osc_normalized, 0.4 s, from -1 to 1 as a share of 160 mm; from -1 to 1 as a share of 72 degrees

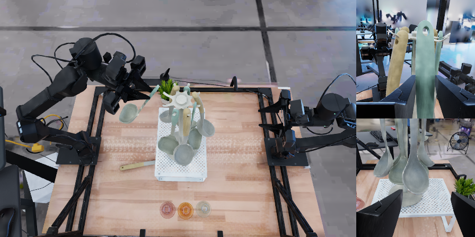R 20 -263 382, 10 96 -25, 99 -11 1, 49. L 32 100 515, -41 -91 -5, -91 41 6, 19. Camera -283 4 1034, 42 2 -91, 1 -100 -1

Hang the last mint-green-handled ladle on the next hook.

[0.000, 0.000, 0.000, 0.000, 0.000, 0.000, -0.24, -0.013, -0.031, -0.017, 0.006, 0.006, -0.016, 0.92]
